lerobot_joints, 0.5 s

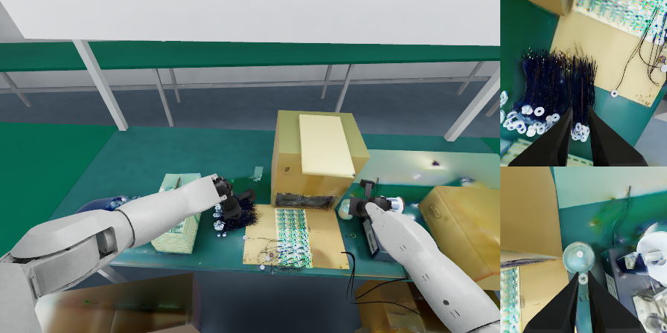R joints -13 -33 22 81 -64 -41 -35, 656 -362 106, 56 -12 -82, -22 -98 -1, 14. L joints 56 33 -88 -66 27 37 38, 642 119 72, 9 -25 -96, -94 -33 -1, 24. Torso joints -135. Base. Camera 157 59 871, 69 0 -73, 1 -100 0
{"right_j1.pos": -13.1, "right_j2.pos": -32.9, "right_j3.pos": 22.0, "right_j4.pos": 80.6, "right_j5.pos": -63.5, "right_j6.pos": -41.2, "right_j7.pos": -34.6, "right_grip.pos": 16, "left_j1.pos": 56.2, "left_j2.pos": 32.7, "left_j3.pos": -88.1, "left_j4.pos": -65.8, "left_j5.pos": 27.3, "left_j6.pos": 37.5, "left_j7.pos": 37.8, "left_grip.pos": 27, "t1.pos": -135.0, "forward.pos": 0.0, "left.pos": 0.0, "turn_left.pos": 0.0}

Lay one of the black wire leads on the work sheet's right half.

{"right_j1.pos": -18.6, "right_j2.pos": -32.2, "right_j3.pos": 27.2, "right_j4.pos": 73.9, "right_j5.pos": -64.6, "right_j6.pos": -39.0, "right_j7.pos": -33.6, "right_grip.pos": 0, "left_j1.pos": 56.2, "left_j2.pos": 32.7, "left_j3.pos": -88.1, "left_j4.pos": -65.8, "left_j5.pos": 27.3, "left_j6.pos": 37.5, "left_j7.pos": 37.8, "left_grip.pos": 27, "t1.pos": -135.0, "forward.pos": 0.0, "left.pos": 0.0, "turn_left.pos": 0.0}
